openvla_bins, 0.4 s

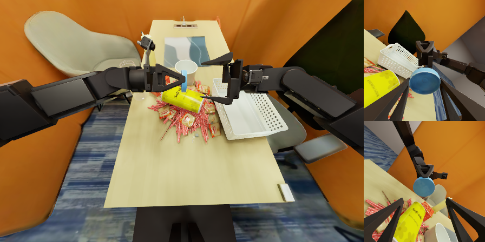R 67 -117 336, -100 1 -2, 0 -97 -25, 87. L -4 -118 333, 100 -1 4, 4 26 -97, 60. Base. Camera 443, 1 -51 -86

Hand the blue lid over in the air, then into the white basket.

128 128 128 128 128 128 223 129 128 127 126 130 127 124 128 128 128
